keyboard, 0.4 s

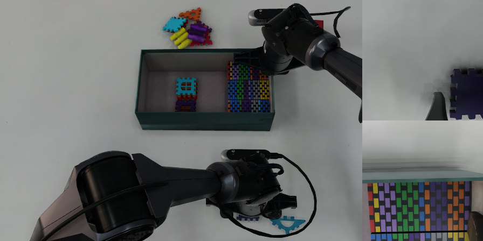R 130 779 456, 1 97 24, 100 0 -5, 2. L 66 837 166, 0 100 0, 100 0 -4, 61. Camera 856, -8 91 40, 100 8 0

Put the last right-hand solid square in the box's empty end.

R> x2 L> f4 s1
